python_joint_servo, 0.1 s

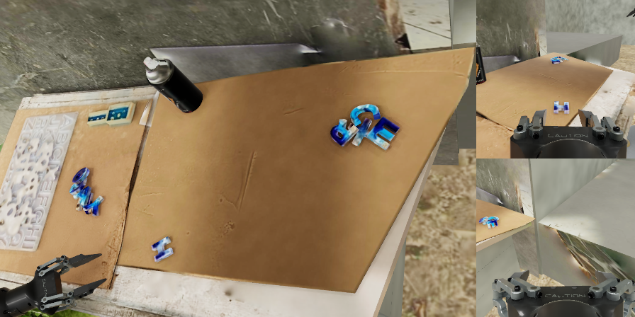R joints -108 44 86 87 30 -7 -71, 296 -557 223, 70 41 -58, 51 -86 1, 101. L joints 99 -40 -43 -62 -51 -41 80, 204 417 67, 53 -79 -31, -83 -56 0, 51. Camera 175 -202 704, 33 47 -82, 18 -88 -44
right.servo_j([-1.880, 0.766, 1.499, 1.513, 0.532, -0.131, -1.237])
right.gripper.move(0.101)
left.servo_j([1.719, -0.696, -0.745, -1.090, -0.886, -0.723, 1.400])
left.gripper.move(0.051)

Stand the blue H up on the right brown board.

left.servo_j([1.714, -0.700, -0.739, -1.090, -0.884, -0.722, 1.398])
left.gripper.move(0.052)
